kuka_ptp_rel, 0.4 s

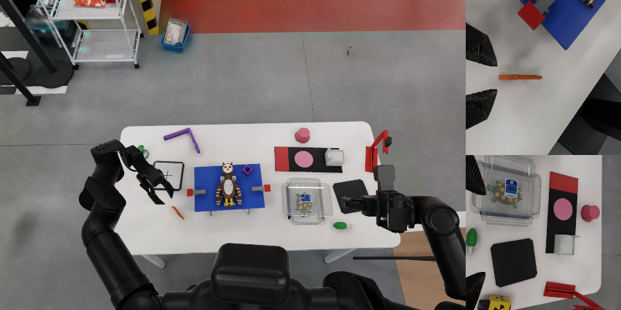R joints 32 -67 -54 -126 -143 72 -67, 344 -400 264, 48 0 -87, 0 -100 0, 95. L joints 94 142 51 -39 36 -59 -74, 421 290 70, -37 -34 -87, -68 74 0, 33. Camera 1 41 1280, 45 -2 -89, -3 -100 1

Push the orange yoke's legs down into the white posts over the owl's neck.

L: PTP_REL {A1 0.75, A2 0.11, A3 -0.41, A4 -0.54, A5 -1.65, A6 0.30, A7 2.44}
L: GRIP(31.2)
